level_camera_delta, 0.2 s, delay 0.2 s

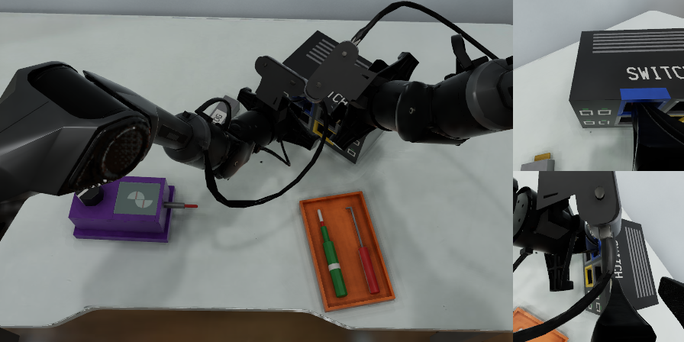R 140 541 418, -18 71 68, 63 -45 63, 47. L 78 636 468, 56 49 67, 77 1 -64, 0. Camera 707, 1 88 48, 100 -1 0

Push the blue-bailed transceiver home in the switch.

R500500500500500500501 L502503502499500501500
